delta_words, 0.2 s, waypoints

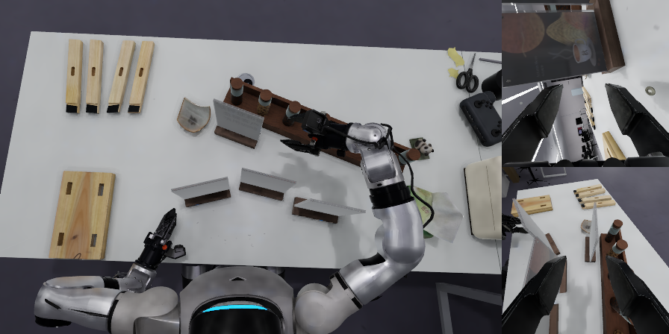R 114 604 209, -76 58 30, 34 -4 94, 50. L -161 771 33, 38 20 90, -14 98 -16, 55. Camera 849, 5 98 20, 100 -5 0

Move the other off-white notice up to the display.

R right 31 up 20 near 59 tipnear 4 ccw 1 tipright 13 open 1 L right 1 near 1 tipaway 0 open 1
